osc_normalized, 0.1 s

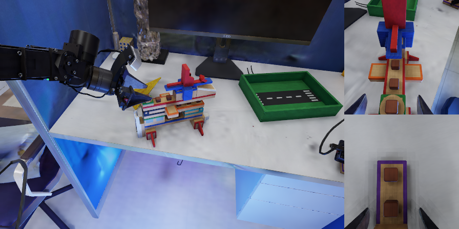R 278 -517 22, 43 -23 -87, -47 -89 0, 53. L 397 71 167, 25 -84 -48, -96 -29 1, 53. Camera -57 8 536, 71 -2 -71, 0 -100 3

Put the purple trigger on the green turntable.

[0.008, -0.002, -0.017, 0.000, 0.000, 0.000, -0.21, 0.000, 0.000, 0.000, 0.000, 0.000, 0.000, -0.22]
